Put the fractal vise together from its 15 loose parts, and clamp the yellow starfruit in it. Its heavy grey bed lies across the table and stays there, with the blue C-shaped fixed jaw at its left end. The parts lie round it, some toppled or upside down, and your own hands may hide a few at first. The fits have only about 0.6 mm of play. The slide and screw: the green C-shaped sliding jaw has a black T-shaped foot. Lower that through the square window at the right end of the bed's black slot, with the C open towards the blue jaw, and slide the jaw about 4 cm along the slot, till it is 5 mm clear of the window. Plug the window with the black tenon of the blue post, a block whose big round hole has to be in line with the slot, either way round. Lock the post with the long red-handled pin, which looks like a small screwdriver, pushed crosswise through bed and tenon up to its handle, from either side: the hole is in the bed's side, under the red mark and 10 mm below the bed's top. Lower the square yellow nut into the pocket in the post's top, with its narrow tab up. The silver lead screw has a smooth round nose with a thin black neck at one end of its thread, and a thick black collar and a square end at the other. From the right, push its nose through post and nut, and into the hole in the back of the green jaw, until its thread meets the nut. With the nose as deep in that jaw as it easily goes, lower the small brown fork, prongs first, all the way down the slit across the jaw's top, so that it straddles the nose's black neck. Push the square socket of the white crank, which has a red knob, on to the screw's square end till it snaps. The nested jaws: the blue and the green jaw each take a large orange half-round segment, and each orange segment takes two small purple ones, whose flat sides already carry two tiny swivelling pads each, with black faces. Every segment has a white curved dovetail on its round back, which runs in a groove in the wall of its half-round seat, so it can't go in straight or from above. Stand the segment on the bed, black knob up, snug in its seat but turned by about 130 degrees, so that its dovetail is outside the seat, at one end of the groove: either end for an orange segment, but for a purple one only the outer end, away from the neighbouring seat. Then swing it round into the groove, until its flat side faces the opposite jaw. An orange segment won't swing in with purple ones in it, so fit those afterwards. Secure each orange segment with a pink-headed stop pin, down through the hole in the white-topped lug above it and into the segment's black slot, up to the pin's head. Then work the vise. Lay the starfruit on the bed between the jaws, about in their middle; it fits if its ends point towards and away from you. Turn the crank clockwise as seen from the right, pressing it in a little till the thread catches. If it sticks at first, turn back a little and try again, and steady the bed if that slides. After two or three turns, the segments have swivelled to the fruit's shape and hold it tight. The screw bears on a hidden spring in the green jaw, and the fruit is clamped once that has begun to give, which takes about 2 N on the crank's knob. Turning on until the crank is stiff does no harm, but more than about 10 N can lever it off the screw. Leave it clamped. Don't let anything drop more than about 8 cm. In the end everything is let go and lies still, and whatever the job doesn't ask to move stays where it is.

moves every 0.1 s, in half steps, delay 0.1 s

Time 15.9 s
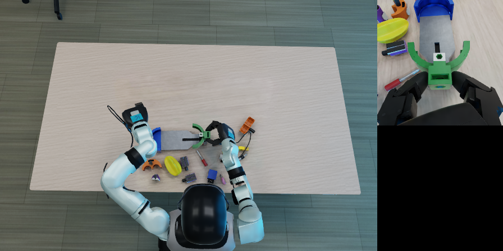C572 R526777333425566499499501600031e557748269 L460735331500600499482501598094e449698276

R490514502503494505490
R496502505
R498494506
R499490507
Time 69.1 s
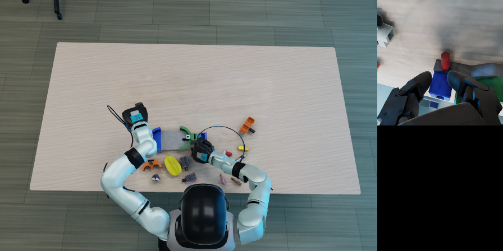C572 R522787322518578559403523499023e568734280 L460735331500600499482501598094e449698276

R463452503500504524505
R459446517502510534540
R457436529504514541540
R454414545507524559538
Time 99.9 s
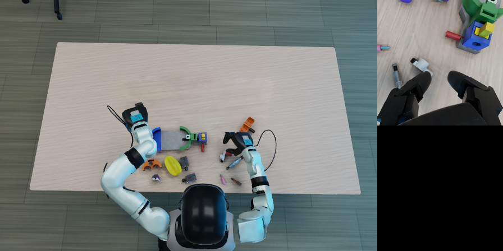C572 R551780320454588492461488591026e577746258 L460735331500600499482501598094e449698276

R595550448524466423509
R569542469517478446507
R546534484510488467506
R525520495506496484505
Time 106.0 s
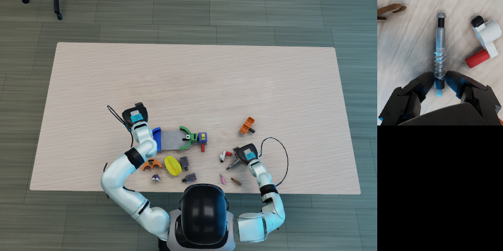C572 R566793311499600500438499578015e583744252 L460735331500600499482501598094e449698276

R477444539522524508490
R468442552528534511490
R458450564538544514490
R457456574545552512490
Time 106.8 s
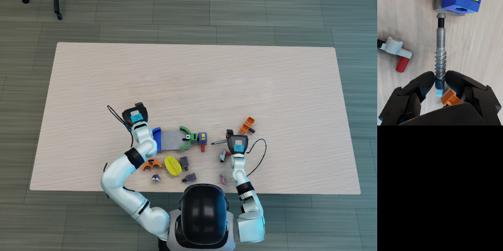C572 R550780330491591540482459590015e566752255 L460735331500600499482501598094e449698276

R489522528518520497490
R494528516511512496490
R496522507505504497490
R490514505
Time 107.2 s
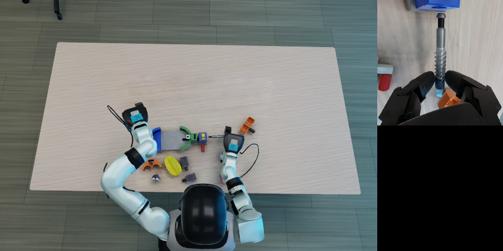C572 R549784334497587549495451587015e557752260 L460735331500600499482501598094e449698276

R490502505
R486496504
R488492505504496501490
R488492505504496501490
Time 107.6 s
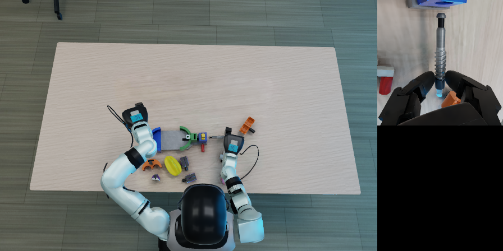C572 R550787334498587549496451587015e556752261 L460735331500600499482501598094e449698276

R488492505504496498490
R488492505504496498490
R489492504
R492496503
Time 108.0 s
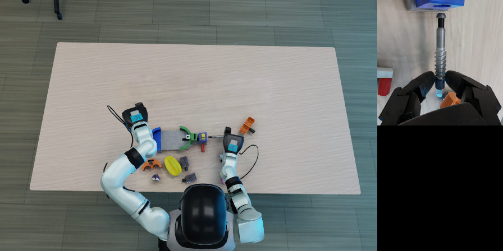C572 R549786334497587550495450587015e556752261 L460735331500600499482501598094e449698276

R495496503
R497496503
hold
hold
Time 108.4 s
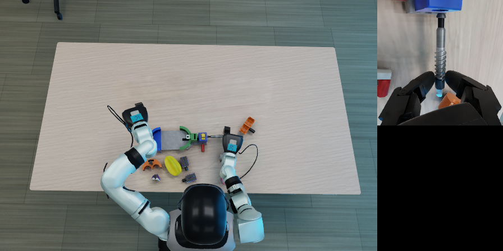C572 R548785335497586550494450586015e556752261 L460735331500600499482501598094e449698276

hold
R496500499496500499490
R494500498491502498490
R493498499491502498490
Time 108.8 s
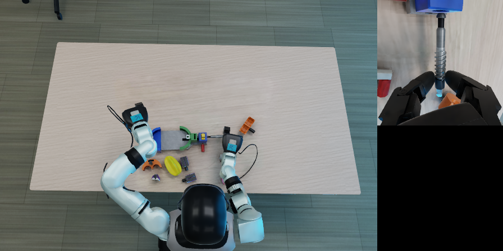C572 R548786334497588548494452587015e556752261 L460735331500600499482501598094e449698276

R492496501
R492498501
R490498499
R492498501
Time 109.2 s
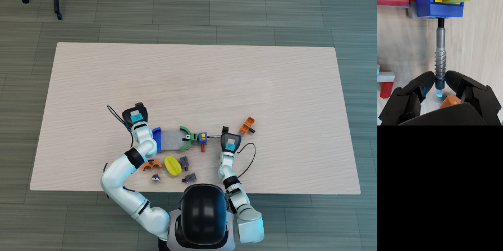C572 R546786334498588547494453588015e555752261 L460735331500600499482501598094e449698276

R493500499
R493500499
R493500499
R493500499
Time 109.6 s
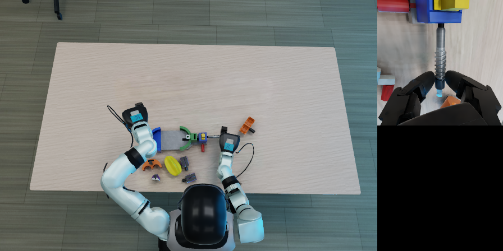C572 R545785334498588547494453588015e554752261 L460735331500600499482501598094e449698276

R492500501
R493500499
R493500499
R493500499
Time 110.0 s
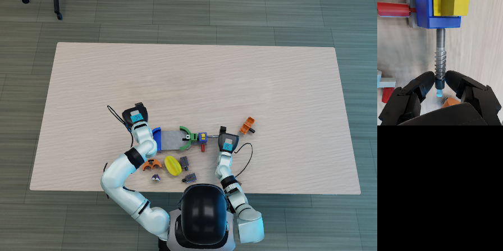C572 R544785334498588547494453588015e553752262 L460735331500600499482501598094e449698276

R493502499
R492500501
R492500501
R492500501
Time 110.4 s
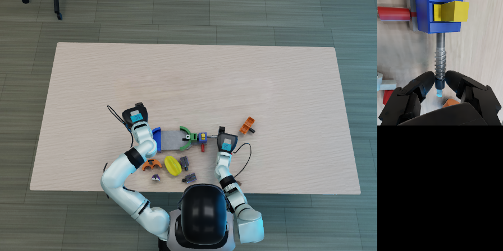C572 R543785334498589546495454588015e552751262 L460735331500600499482501598094e449698276

R492500501
R490498499
R489498501
R489498501
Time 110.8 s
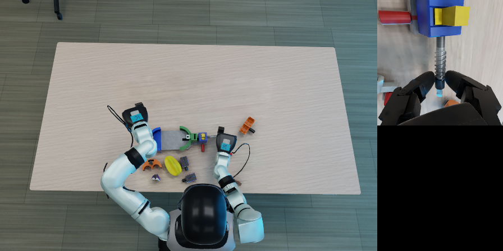C572 R541786334498589546494454588015e552751262 L460735331500600499482501598094e449698276

R492498501
R491500498
R490500499
R490500499
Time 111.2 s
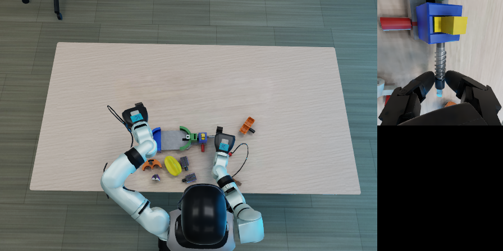C572 R540785334498589546495454588015e551751262 L460735331500600499482501598094e449698276

R492500501
R493500499
R490500499
R490500499
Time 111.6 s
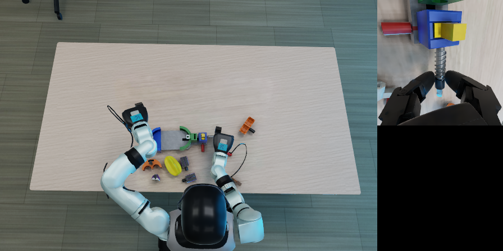C572 R539785334499589546495454588015e550751262 L460735331500600499482501598094e449698276

R490500499
R489498501
R490498499
R490500499
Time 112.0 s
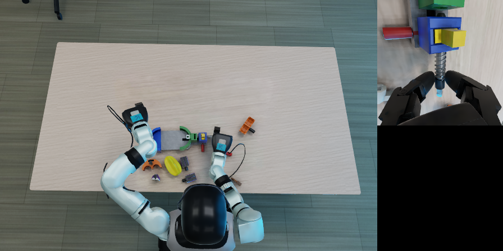C572 R537786334498589546495454588015e549751263 L460735331500600499482501598094e449698276

R490498499
R487500500
R487500500
R484500500
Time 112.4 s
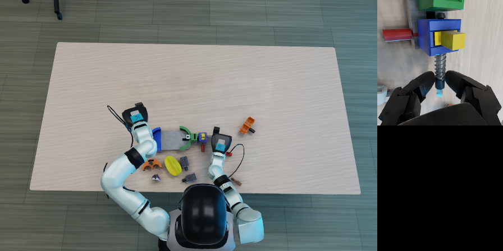C572 R537785334500588547496453588015e548751263 L460735331500600499482501598094e449698276

R480500499
R480500499
R477500499
R500500500500500500490
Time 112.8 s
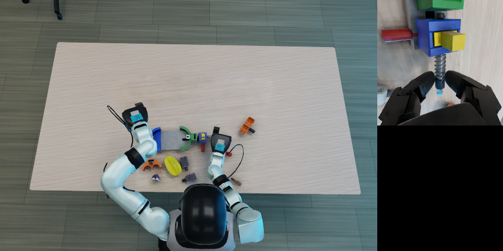C572 R537785334502588547496453588015e547750263 L460735331500600499482501598094e449698276

hold
hold
hold
R497502500500496503490
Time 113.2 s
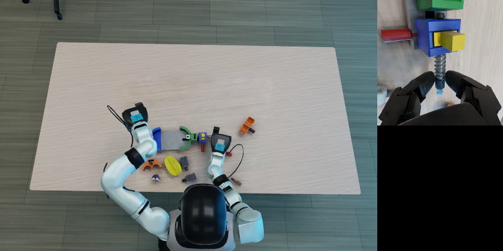C572 R537785334502588547496453588015e547750263 L460735331500600499482501598094e449698276

R497504500500492503490
R496502505500494503490
R496500505
R496496502
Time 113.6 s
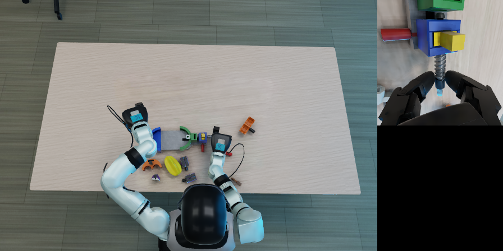C572 R537785334500588547494453588015e548751263 L460735331500600499482501598094e449698276

R496492499
R495492496
R498496493
R500502494
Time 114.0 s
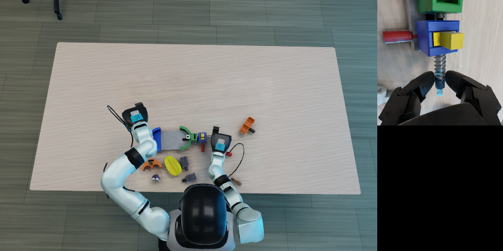C572 R536785334499588547494453588015e548751263 L460735331500600499482501598094e449698276

R498504496
R496506502
R496508505
R495506506
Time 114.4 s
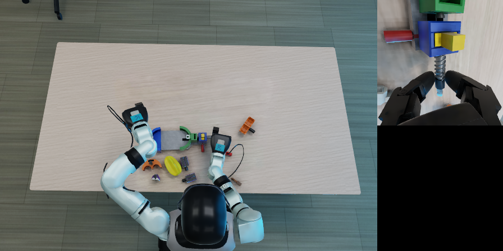C572 R536785334499588548493452588015e548751263 L460735331500600499482501598094e449698276

R498502506
R499498502
R498494499
R498492496
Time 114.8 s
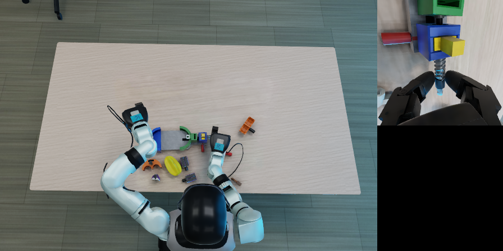C572 R535785334499588547494453588015e548750263 L460735331500600499482501598094e449698276

R498494493
R498500496
R498506496
R497506500
